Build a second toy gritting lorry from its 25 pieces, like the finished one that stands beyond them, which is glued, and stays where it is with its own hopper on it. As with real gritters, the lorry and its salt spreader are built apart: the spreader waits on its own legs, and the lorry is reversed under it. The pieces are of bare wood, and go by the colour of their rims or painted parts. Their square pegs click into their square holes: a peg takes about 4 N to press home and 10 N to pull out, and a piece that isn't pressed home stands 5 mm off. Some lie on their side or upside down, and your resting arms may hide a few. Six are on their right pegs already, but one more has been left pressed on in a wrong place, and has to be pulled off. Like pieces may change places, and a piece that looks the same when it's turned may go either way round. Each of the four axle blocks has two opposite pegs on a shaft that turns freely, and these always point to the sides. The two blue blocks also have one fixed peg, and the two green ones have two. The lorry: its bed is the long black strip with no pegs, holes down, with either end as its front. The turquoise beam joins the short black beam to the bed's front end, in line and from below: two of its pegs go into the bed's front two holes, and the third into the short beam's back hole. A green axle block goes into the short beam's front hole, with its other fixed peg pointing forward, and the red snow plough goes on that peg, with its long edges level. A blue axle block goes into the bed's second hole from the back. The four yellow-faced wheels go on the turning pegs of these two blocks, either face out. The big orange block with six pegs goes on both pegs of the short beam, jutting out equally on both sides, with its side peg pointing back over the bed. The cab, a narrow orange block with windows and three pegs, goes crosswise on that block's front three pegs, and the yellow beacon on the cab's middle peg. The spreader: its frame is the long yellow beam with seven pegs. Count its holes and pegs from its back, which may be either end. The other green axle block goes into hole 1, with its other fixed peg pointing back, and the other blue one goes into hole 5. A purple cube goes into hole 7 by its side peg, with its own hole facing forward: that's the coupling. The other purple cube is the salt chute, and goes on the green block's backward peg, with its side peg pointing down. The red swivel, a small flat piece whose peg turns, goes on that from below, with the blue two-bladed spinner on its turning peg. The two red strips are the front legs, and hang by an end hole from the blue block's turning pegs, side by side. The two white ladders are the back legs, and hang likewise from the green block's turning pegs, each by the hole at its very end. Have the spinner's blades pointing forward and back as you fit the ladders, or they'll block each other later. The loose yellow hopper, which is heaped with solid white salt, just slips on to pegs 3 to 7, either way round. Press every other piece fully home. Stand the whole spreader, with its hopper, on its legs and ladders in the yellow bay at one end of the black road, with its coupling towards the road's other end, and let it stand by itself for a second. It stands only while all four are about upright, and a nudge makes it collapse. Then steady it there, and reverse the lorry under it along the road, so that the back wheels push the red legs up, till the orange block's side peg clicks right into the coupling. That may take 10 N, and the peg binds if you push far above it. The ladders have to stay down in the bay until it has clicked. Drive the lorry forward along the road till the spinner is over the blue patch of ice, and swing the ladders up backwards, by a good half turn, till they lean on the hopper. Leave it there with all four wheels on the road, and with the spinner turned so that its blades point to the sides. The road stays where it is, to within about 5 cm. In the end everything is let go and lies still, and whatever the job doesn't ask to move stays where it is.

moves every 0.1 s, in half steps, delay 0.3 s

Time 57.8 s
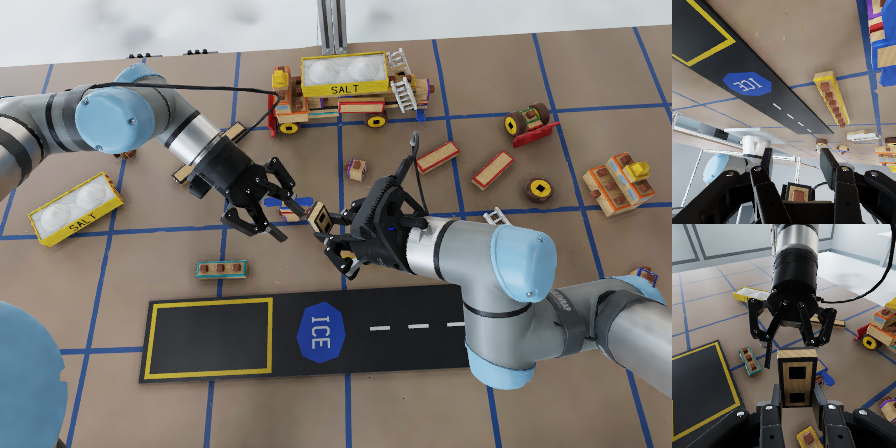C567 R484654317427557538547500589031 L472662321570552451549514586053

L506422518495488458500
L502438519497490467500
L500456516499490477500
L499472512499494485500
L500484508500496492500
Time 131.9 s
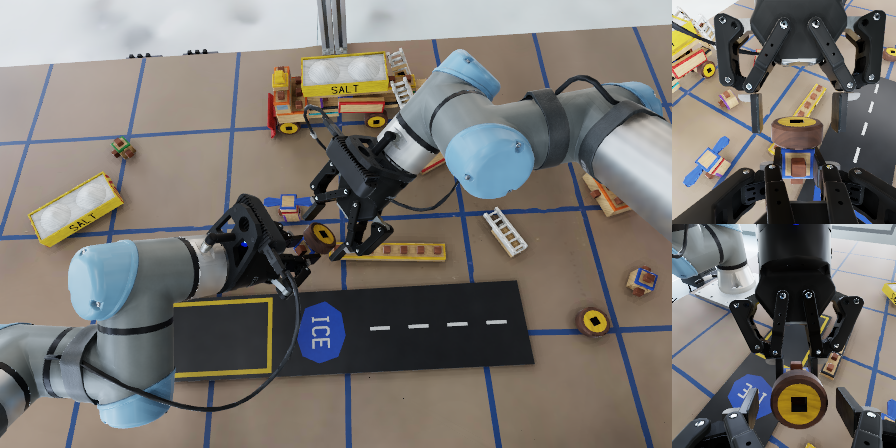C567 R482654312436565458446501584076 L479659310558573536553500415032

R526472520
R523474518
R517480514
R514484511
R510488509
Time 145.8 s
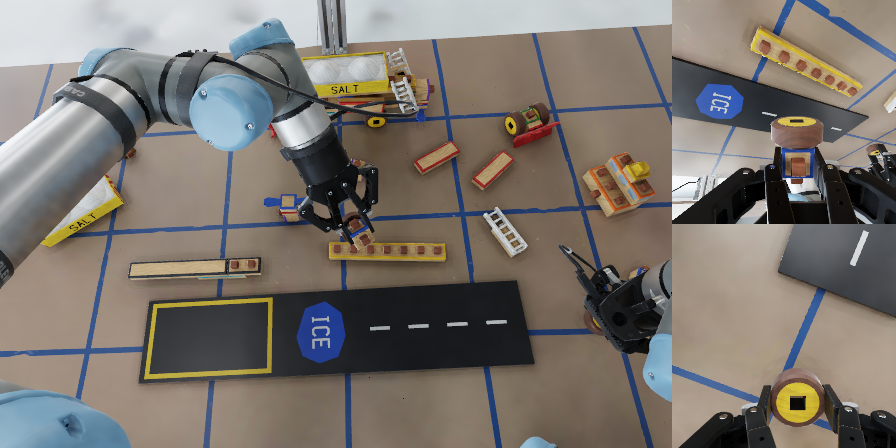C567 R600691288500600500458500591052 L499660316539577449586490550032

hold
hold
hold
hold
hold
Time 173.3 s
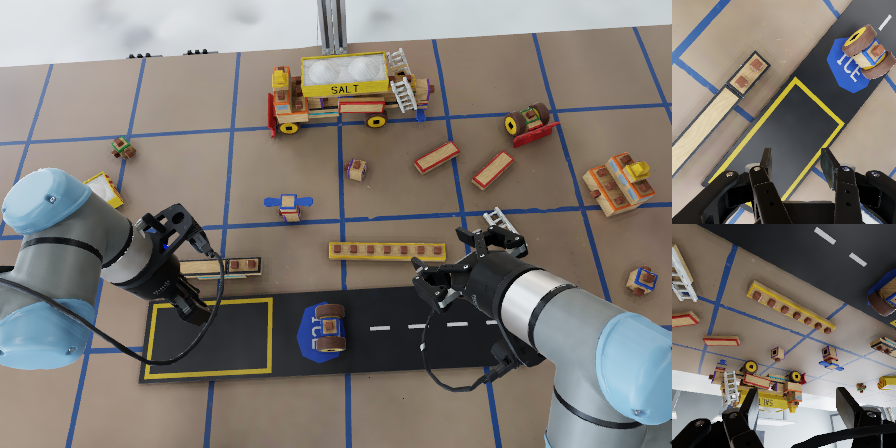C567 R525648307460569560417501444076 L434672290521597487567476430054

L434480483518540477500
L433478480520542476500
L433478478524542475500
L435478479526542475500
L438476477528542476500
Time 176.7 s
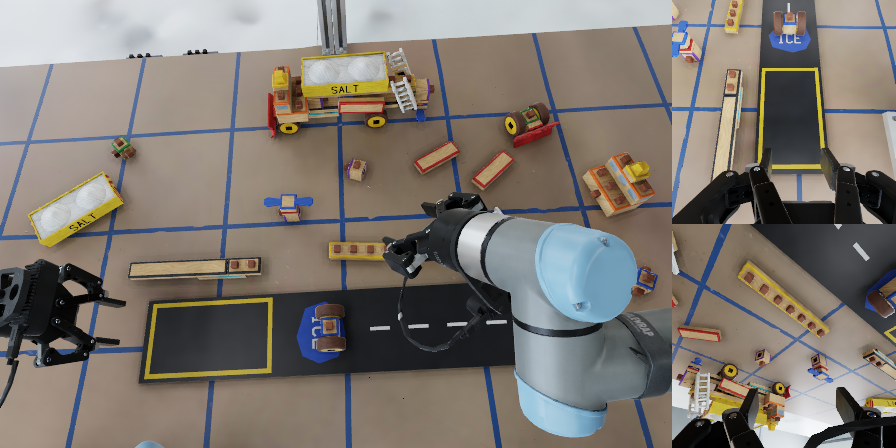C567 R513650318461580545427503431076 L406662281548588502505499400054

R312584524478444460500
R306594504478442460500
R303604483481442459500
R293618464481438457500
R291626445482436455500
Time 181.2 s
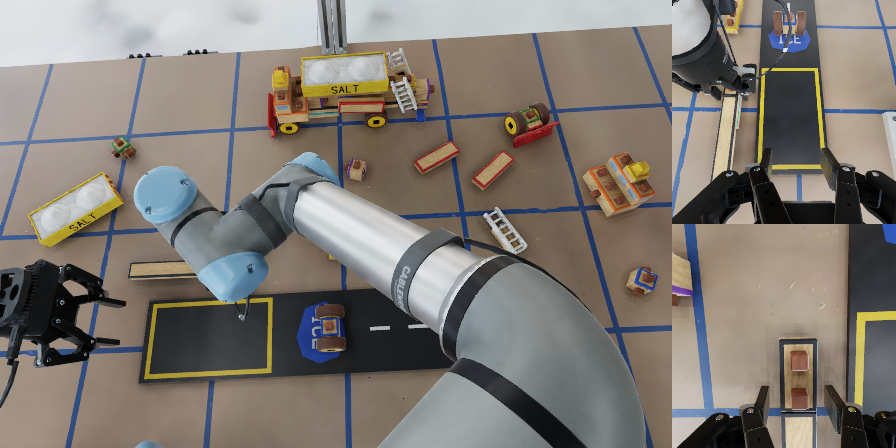C567 R436698314500600499504499400056 L406662281548588502505499400054

R500508500
R500508500
R500506500500500500460
R500504500500500500460
R502502500500500500460
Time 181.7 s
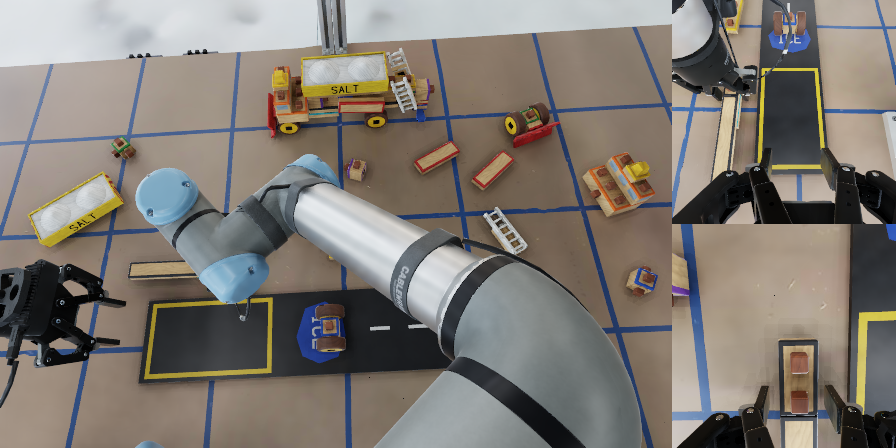C567 R436699314500600499504499400056 L406662281548588502505499400054

hold
R502502500500500500460
R502502499500500500468
R502502499500500500468
R500502498500500500468
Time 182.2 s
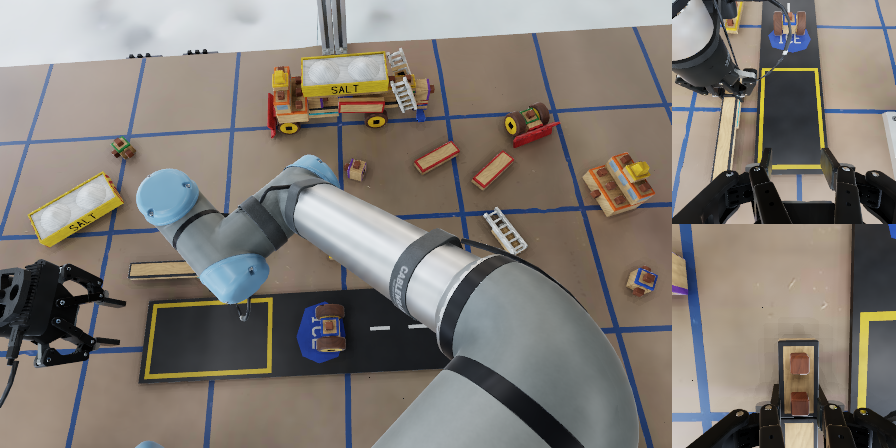C567 R436699314500600499504499400032 L406662281548588502505499400054

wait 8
R502500500
R502498500
R502490500
R502484499
R502476499
R500466500
R498458501
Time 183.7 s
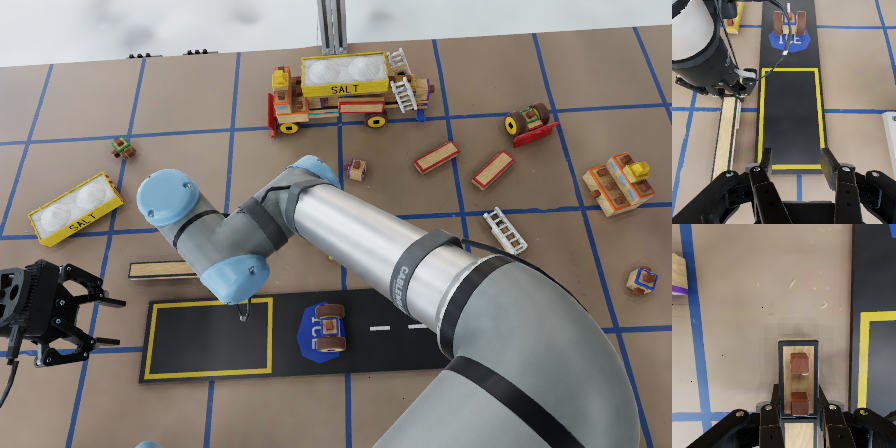C567 R436699314500600499504499400032 L406662281548588502505499400054

R497454503
R497456503
R497460503
R498466501
R498472501
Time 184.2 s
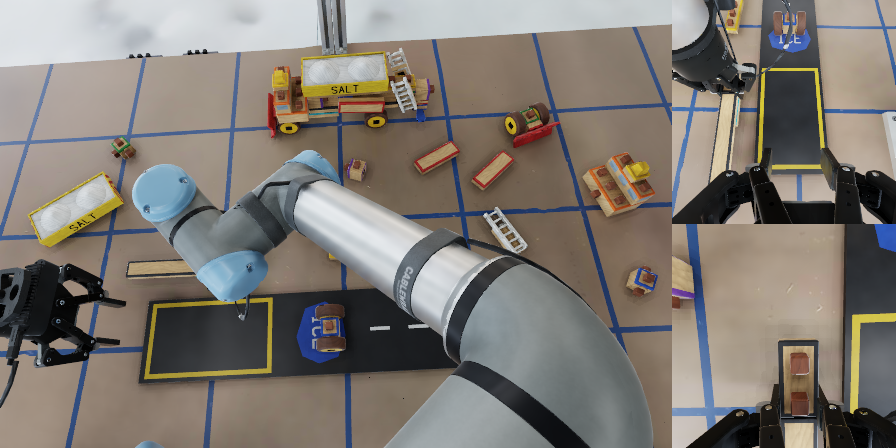C567 R437696314500600498504498400032 L406662281548588502505499400054

R498480501
R498484501
R498488501
R498490501
R498492501
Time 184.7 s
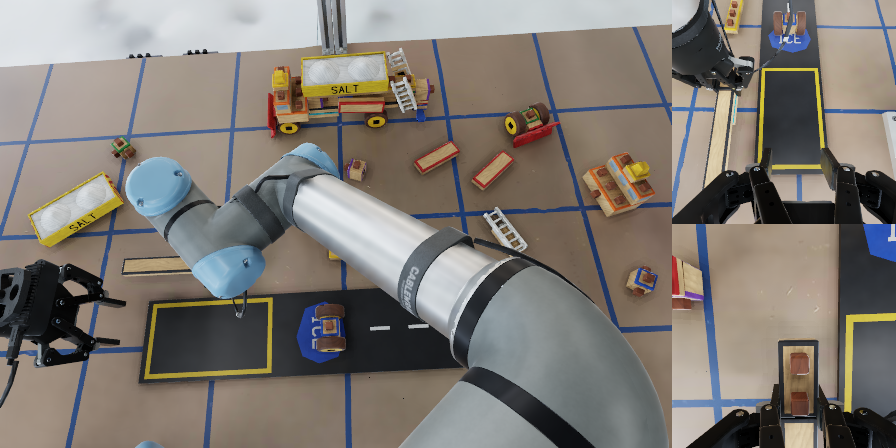C567 R437692314500600498504498400032 L406662281548588502505499400054

R498494501
hold
hold
hold
hold
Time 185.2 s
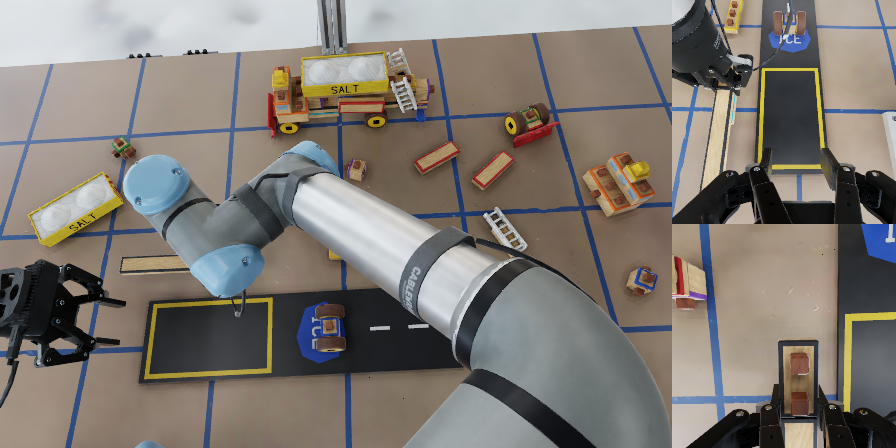C567 R437691314500600499504499400032 L406662281548588502505499400054

hold
R517488524500504500490
R562450588500518500490
R634396675501536502490
R626402663501534502490
R701354723501550504490
R662386671501538502490
R737342709501552504490
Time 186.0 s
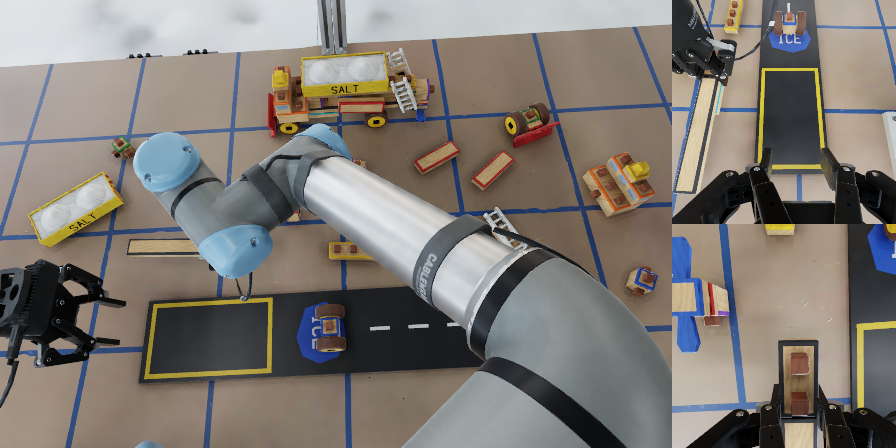C567 R443686323500600499498499400032 L406662281548588502505499400054

R689376659501542502490
R646406614501532502490
R705376634501542502490
R662404599501532502490
R731366621501544502490
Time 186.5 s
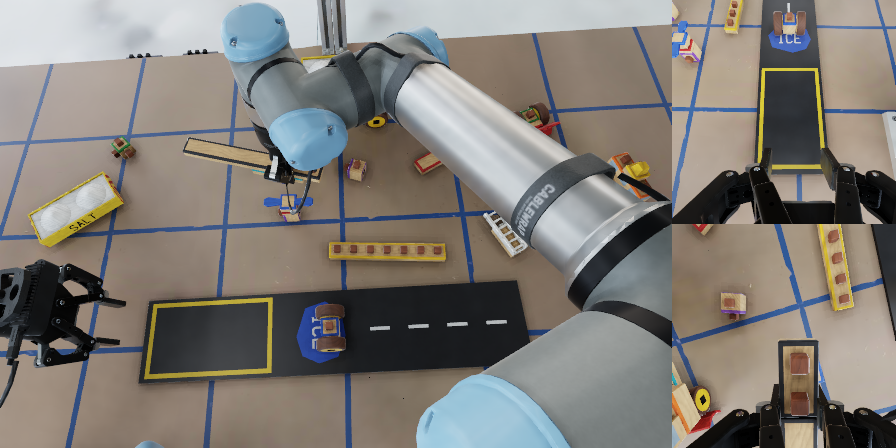C567 R471666352498600500475500403032 L406662281548588502505499400054

R682396590501534502490
R707382589501538502490
R681400569501532502490
R637424548501524502490
R590450529501516502490
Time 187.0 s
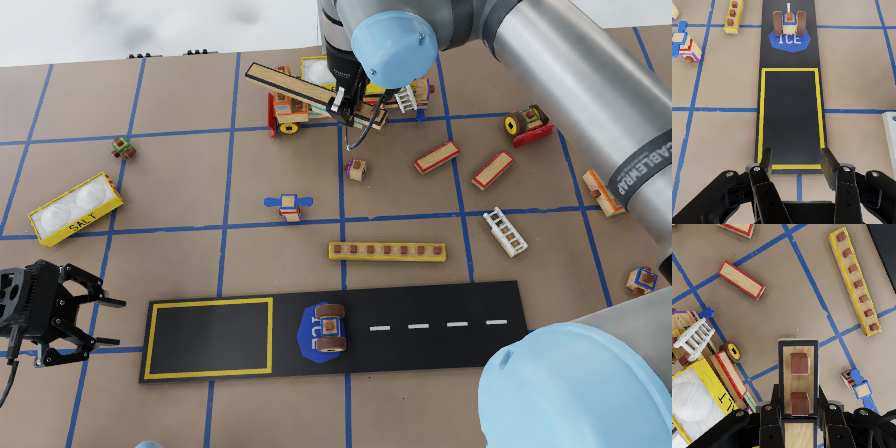C567 R496651368497600501458500409032 L406662281548588502505499400054

R550472516500508500490
R525486508
R512494503
R506498501
hold
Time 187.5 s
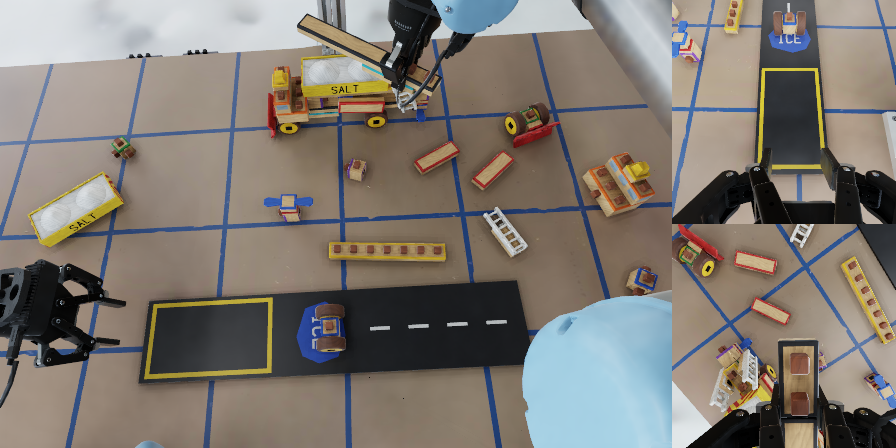C567 R517639376496600503447500415032 L406662281548588502505499400054

hold
hold
hold
hold
R527528527501510502490
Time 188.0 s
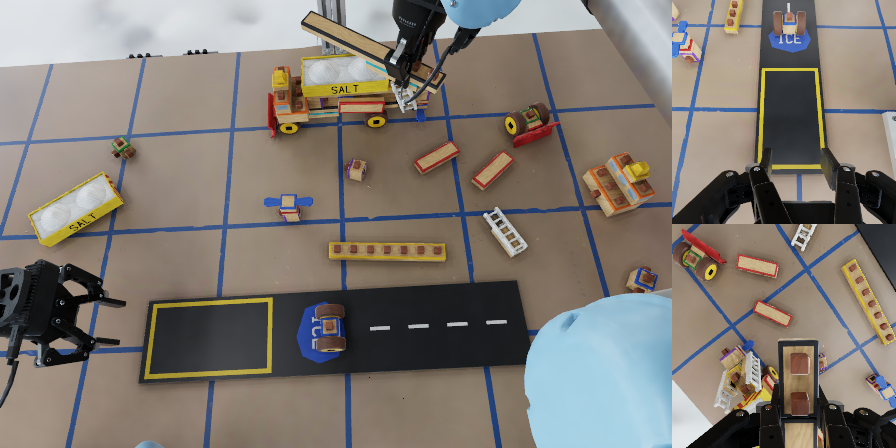C567 R518638376497600502446500416032 L406662281548588502505499400054

R599596587503536503490
R703688652505570505490
R690678638503564505490
R652642605501552502490
R706680611503564505490
R660640580501550502490
R717682589503564505490
R670644564501550504490
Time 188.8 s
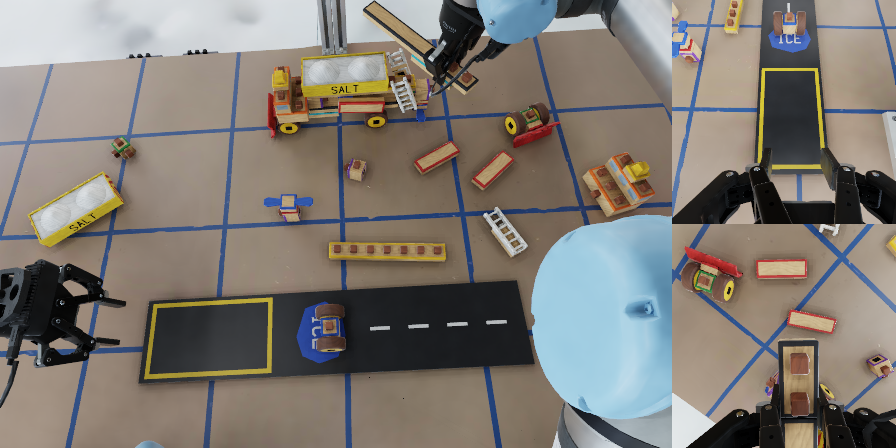C567 R538655392496600505428501431032 L406662281548588502505499400054

R662636552501546504490
R612596532501532502490
R572564517500520502490
R539538507500512500490
R520522503500506500490
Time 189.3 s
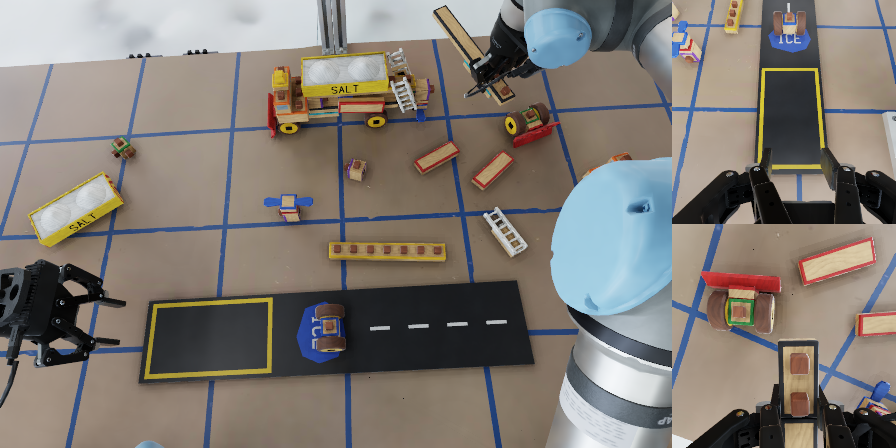C567 R565678405496600508412500453032 L406662281548588502505499400054

R508512500
R504508499
R502506499
R500504498
hold
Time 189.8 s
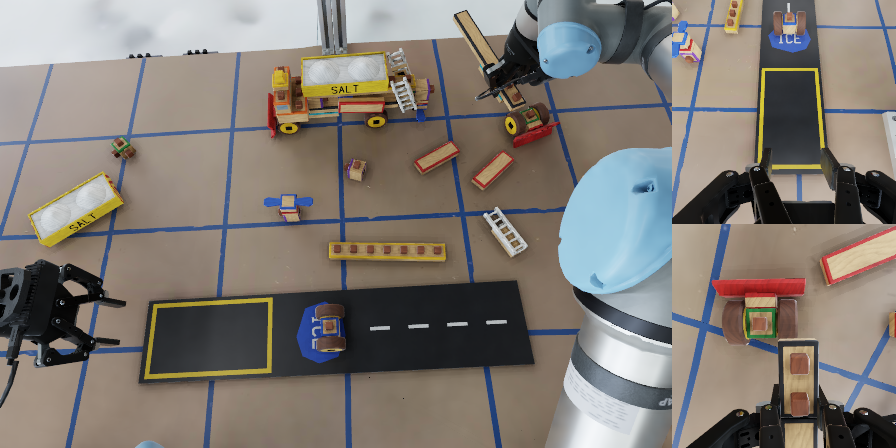C567 R573685407496600509408500461032 L406662281548588502505499400054

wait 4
R521502497
R563508486498500500490
R583510480
R574506482
R554500488
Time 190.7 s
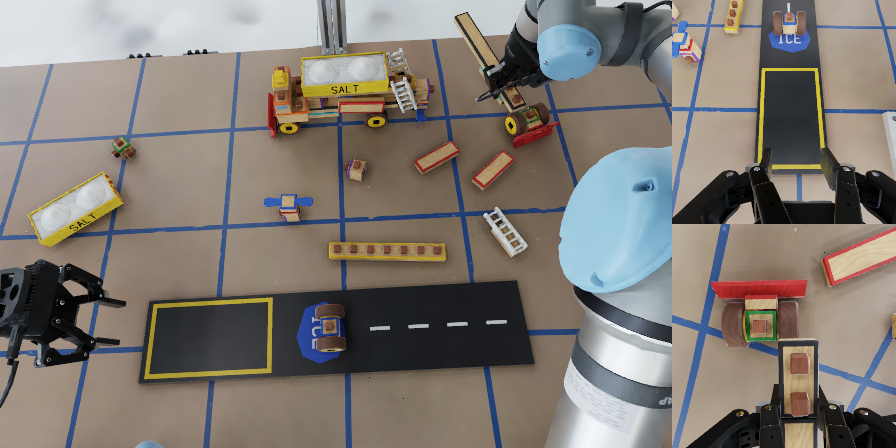C567 R574686406496600508408500461032 L406662281548588502505499400054

R530498493
R515496497
R508496500
R504494501
R500496502
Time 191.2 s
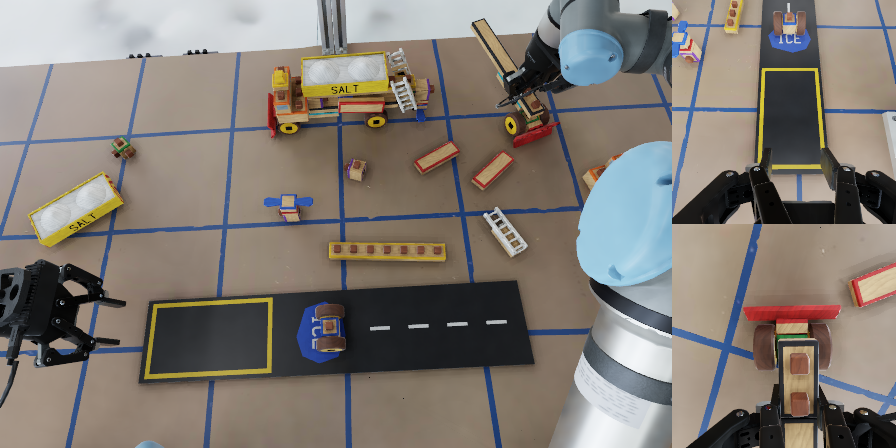C567 R584688404496600507408500461032 L406662281548588502505499400054

R498496501
hold
hold
hold
hold
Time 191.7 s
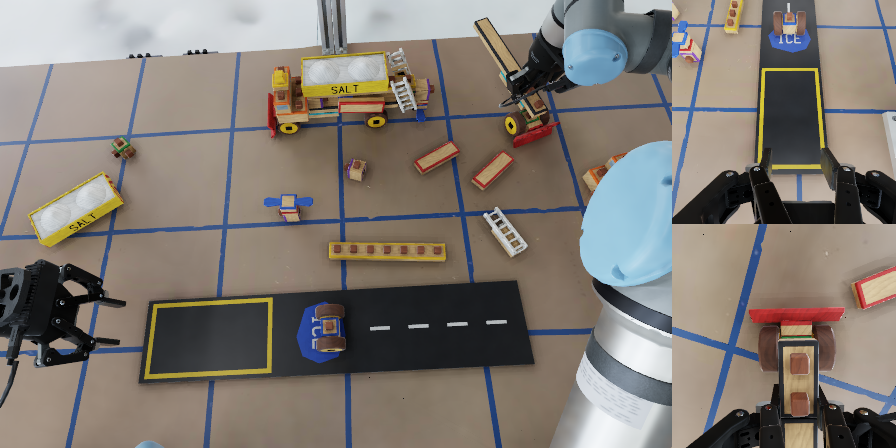C567 R584687404496600508408500462032 L406662281548588502505499400054

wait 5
R502506500
R502508500
R502510500
R502512500
R500514500
R500514500
R500514500
R500514500
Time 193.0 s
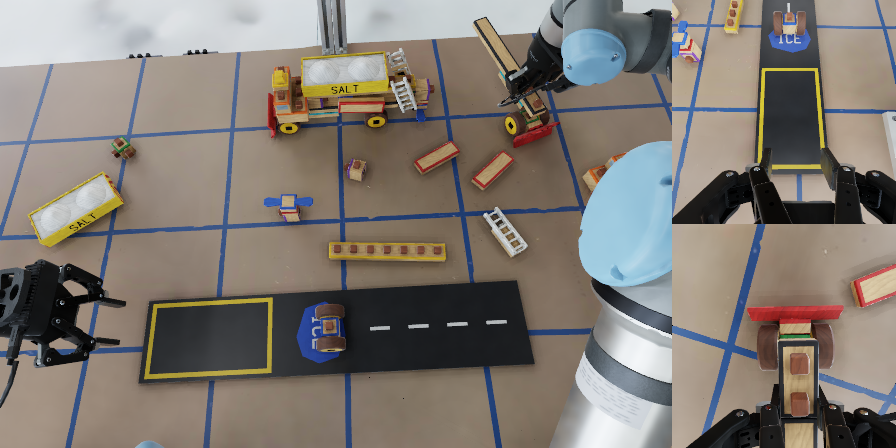C567 R584687404496600508408500461032 L406662281548588502505499400054

R500514498
R500514498
R500514498
R500514498
R500514498
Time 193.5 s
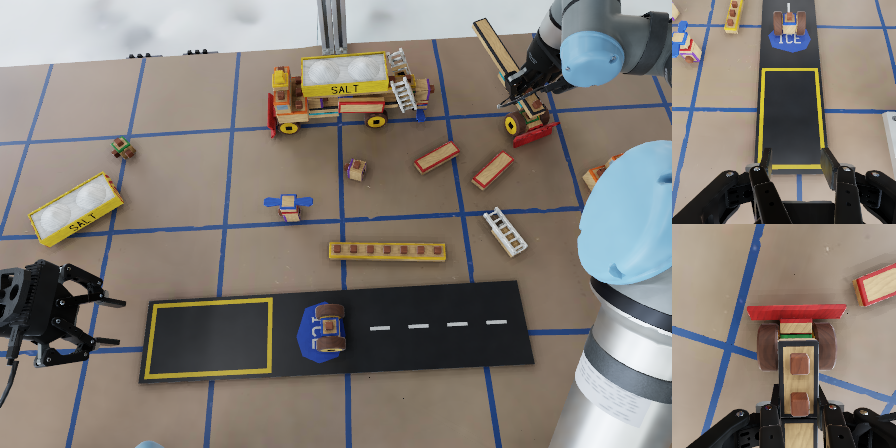C567 R584688405496600508408500461032 L406662281548588502505499400054

R500514498
R500514498
R500514498
R500512498
R499510498
